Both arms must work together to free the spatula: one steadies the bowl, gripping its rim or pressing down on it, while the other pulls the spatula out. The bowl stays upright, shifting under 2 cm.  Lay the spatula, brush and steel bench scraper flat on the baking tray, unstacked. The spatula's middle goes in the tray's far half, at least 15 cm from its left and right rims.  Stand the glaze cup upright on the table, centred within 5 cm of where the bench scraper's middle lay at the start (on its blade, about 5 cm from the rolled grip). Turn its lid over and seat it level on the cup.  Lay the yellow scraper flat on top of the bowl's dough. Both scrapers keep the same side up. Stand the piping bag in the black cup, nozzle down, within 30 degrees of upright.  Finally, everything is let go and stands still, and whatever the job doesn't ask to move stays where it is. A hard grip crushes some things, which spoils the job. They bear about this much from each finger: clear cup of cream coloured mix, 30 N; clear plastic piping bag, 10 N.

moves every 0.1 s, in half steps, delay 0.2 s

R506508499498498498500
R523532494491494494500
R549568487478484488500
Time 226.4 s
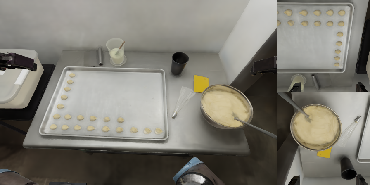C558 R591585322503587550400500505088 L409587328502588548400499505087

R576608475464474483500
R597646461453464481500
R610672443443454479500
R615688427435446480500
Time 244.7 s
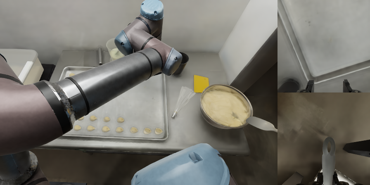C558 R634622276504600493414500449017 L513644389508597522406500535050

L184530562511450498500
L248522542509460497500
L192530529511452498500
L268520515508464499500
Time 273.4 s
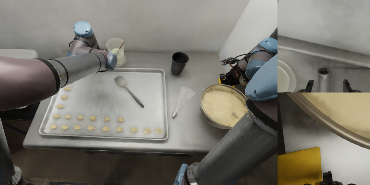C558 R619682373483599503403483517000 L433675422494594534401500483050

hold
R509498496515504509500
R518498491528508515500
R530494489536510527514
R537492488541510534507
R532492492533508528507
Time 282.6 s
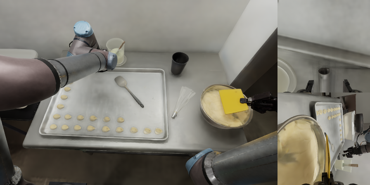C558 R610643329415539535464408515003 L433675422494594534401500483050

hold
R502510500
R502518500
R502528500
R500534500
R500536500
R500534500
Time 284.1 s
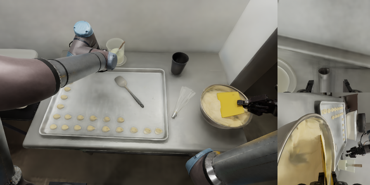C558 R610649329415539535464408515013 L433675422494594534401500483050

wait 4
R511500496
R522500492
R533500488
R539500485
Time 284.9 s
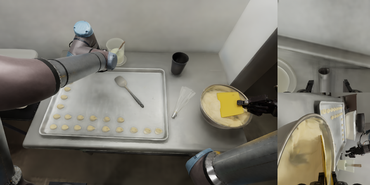C558 R610650329415538535465408515013 L433675422494594534401500483050

R542500483
R544500482
R544496482
R544494482
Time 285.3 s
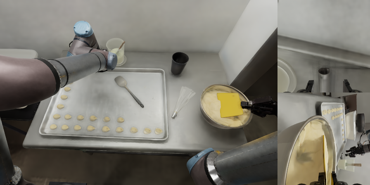C558 R614650327415538535465408515013 L433675422494594534401500483050

R542466483
R537438484
R525410494497500495540
R516386503493498493540
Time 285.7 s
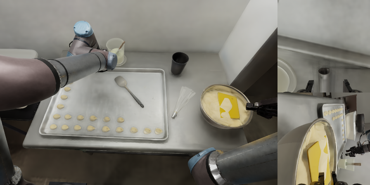C558 R619648325415538535465408515013 L433675422494594534401500483050

R495390526483498481540
R479398547472496473540
R466410565464494463535
R458418576459494458521
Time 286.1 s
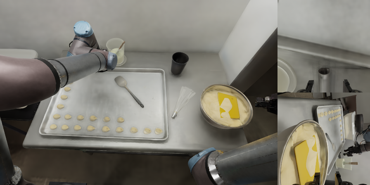C558 R621637325416542534462409517033 L433675422494594534401500483050

R452422583457494456508
R452422585456494453508
R450424586456494453500
R450422586456494453500
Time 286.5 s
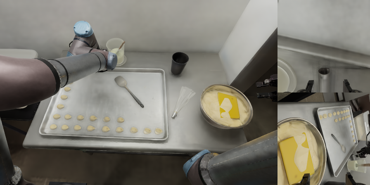C558 R617627334423559523448420530060 L433675422494594534401500483050

R450422586456494451500
R451422589456494451500
R451426589454494453500
R451426589454494453500
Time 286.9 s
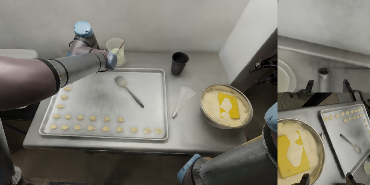C558 R611618344436576508433439542061 L433675422494594534401500483050

R452424587454494453500
R450424586456494453500
R450424586456494451500
R450424586456494451500
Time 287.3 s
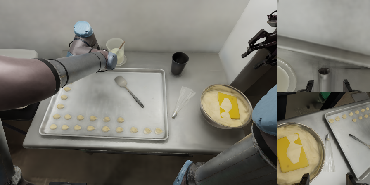C558 R605609355451587490422462550061 L433675422494594534401500483050

R462442566466496463500
R473462546476496475500
R483478525486498485500
R492490513493500493500
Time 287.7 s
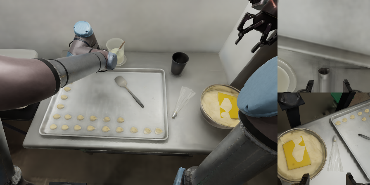C558 R600600364468591473416486552061 L433675422494594534401500483050

R497494506
R497498504
hold
hold
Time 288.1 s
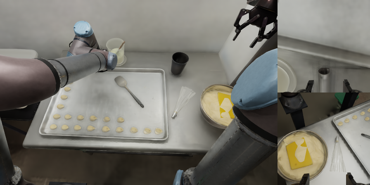C558 R598598366473591469415493552061 L433675422494594534401500483050

hold
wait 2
R498510502
R488540510
R472584521500498498500
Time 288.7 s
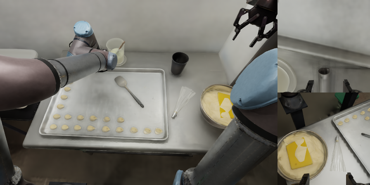C558 R598598367473591468415493553061 L433675422494594534401500483050

R450638530498498498500
R427690531497498495500
R405734521495500495500
R419692512
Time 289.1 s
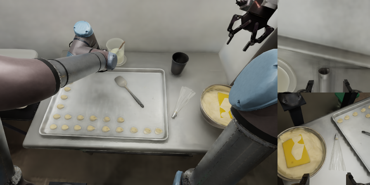C558 R595608369473591468415493552061 L433675422494594534401500483050

R403712495
R391724474497500495500
R409678473
R399692453496498497500
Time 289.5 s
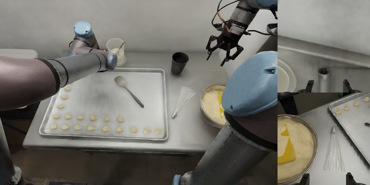C558 R585633371475591466415496552061 L433675422494594534401500483050

R394692436496498497500
R392690421496500497500
R399672419497500495500
R421632429
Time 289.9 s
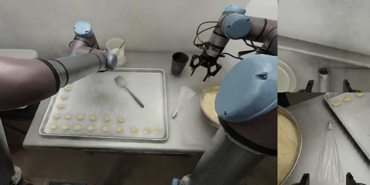C558 R573657367477591465415498552061 L433675422494594534401500483050

R446586450
R469550470
R483524483
R491510492
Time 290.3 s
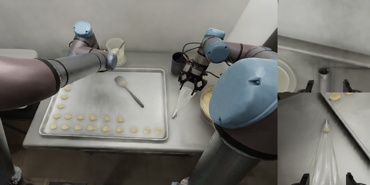C558 R563675358478591464415500552061 L433675422494594534401500483050

R496504497
hold
hold
hold
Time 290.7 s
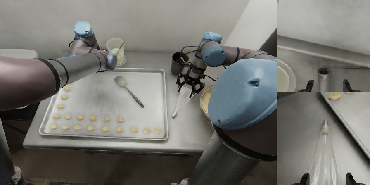C558 R561677357478591464415500552061 L433675422494594534401500483050

R497504491495498493500
R493510484490498486500
R491518480490498486500
R491526480492498488500
R493532481495498493500
R493538481
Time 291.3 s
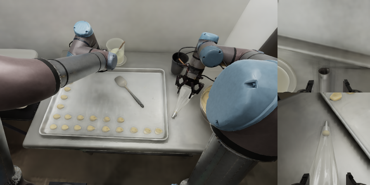C558 R560678355482591462414505551061 L433675422494594534401500483050

R495538483
R495538483
R495536485
R497534485
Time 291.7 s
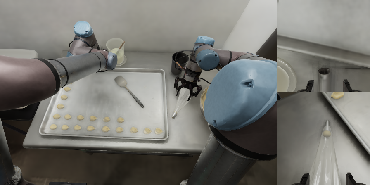C558 R559682353484590460414507551061 L433675422494594534401500483050

R498526489498500500486
R499518494498500500486
R499510496498500500486
R500506498
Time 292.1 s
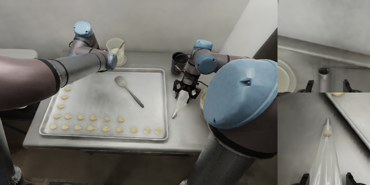C558 R559685352484590460414507551061 L433675422494594534401500483050

R500504498
R500504498
hold
hold
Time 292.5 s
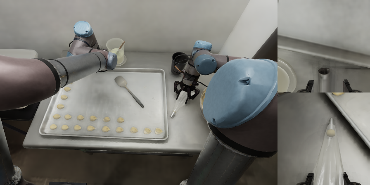C558 R559686351484590460414508551047 L433675422494594534401500483050

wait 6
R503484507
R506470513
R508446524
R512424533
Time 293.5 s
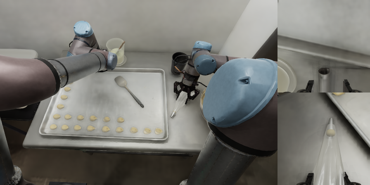C558 R559686351484590459414508551047 L433675422494594534401500483050

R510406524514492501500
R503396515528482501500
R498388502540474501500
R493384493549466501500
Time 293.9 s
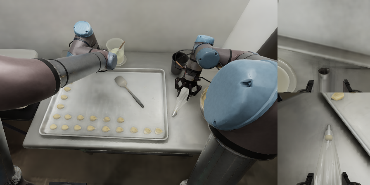C558 R560679354485590460414507550047 L433675422494594534401500483050

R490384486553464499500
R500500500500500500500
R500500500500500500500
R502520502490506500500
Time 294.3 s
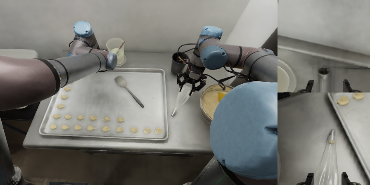C558 R559666354488596475408499540047 L433675422494594534401500483050

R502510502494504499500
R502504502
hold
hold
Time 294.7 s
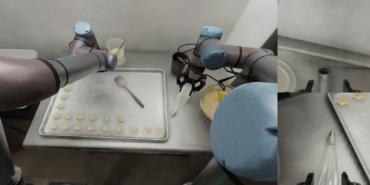C558 R559667353488596473409500541047 L433675422494594534401500483050

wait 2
R501510506500504502500
R503520509498506502500
R504530513497510504507
R506538513495512503507
R505542515495514503507
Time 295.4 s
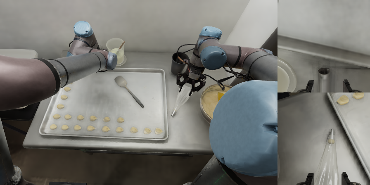C558 R559668354487595473409500542047 L433675422494594534401500483050

R507544516493514503507
R506544513493514503500
R506542513493514503500
R504534509496512501500
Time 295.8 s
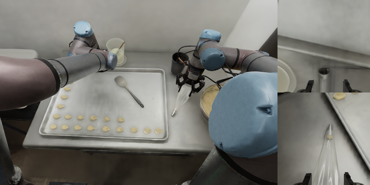C558 R560673356485595472412500547054 L433675422494594534401500483050

R503532507498508502507
R502530502498506502507
R500528500498504502507
R497528495498502502507
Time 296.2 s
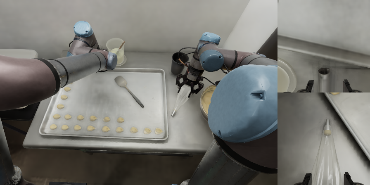C558 R560677357483594470414500551054 L433675422494594534401500483050

R497528493
R496526491
R496524491
R496520491
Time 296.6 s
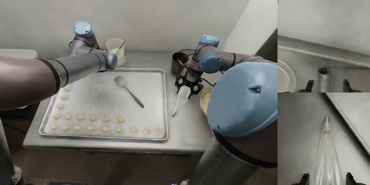C558 R560680357482594470415500552061 L433675422494594534401500483050

R495518493
R495516493
R497514493
R497514493
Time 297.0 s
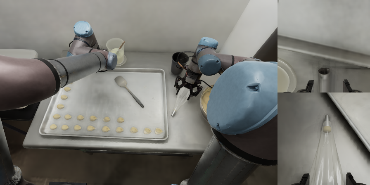C558 R560683356482594470415500552061 L433675422494594534401500483050

R497512493
R497512493
R497510493
R497510495
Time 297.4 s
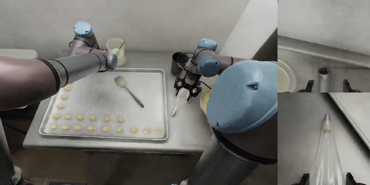C558 R560684356482594470415500552061 L433675422494594534401500483050

R497510495
R497510495
R497510495
R497510495
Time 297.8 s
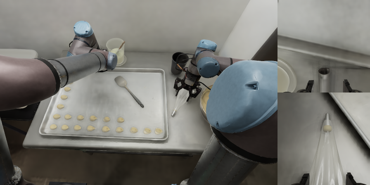C558 R560685356482594470415500552061 L433675422494594534401500483050

R497510495
R497510493
R497510493
R497508493
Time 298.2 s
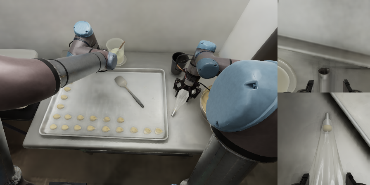C558 R559686355482594470415500552061 L433675422494594534401500483050

R499506496500500500486
R499506496500500500486
R498504498500500500486
R498502498
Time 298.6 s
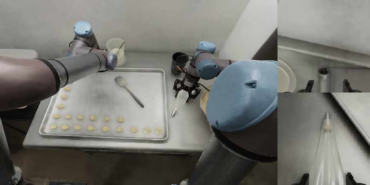C558 R559687355482594470415500552061 L433675422494594534401500483050

hold
hold
hold
hold
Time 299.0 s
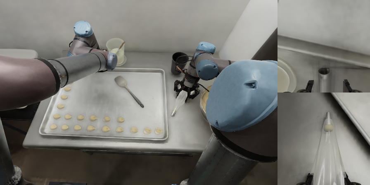C558 R559687355482594470415500552047 L433675422494594534401500483050

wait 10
R503490505
R505480507
R506466509
R510456514
R511442520504498501500
R512432525506496499500
R508424534520488500500
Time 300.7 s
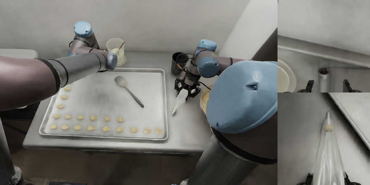C558 R559684356482594470415500552047 L433675422494594534401500483050

R507418542531480498500
R503414549541474497500
R501414553549468499500
R496414554551466499500
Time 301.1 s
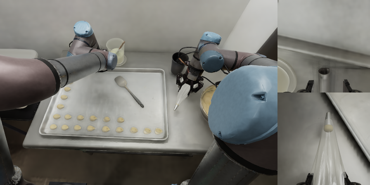C558 R561675360483596476413497549047 L433675422494594534401500483050

R496414554553464498500
R494412556553464498500
R494412556553464498500
R494412556553464498500
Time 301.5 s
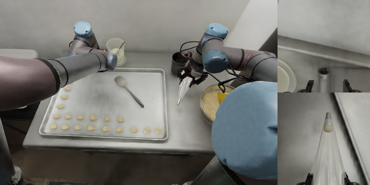C558 R561665367486599495407489535047 L433675422494594534401500483050

R496412556553464498500
R496412556553464498500
R496412556555464498500
R496412556555464498500
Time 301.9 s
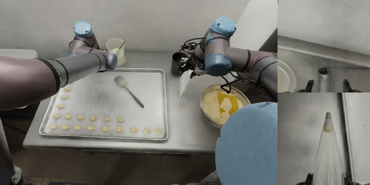C558 R560654374486598515403484517047 L433675422494594534401500483050

R496412556555464498500
R496412554553464498500
R496412554553464498500
R496410554553464498500
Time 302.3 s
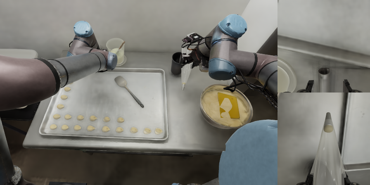C558 R559643381483592535402482498047 L433675422494594534401500483050

R496410554553464498500
R494410554555466498500
R494410554555466498500
R494412554555466498500
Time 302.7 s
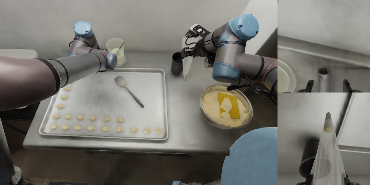C558 R559632388477583552403486480047 L433675422494594534401500483050

R494412554553464498500
R497434540541472497500
R497458528527482499500
R499476516516490499500
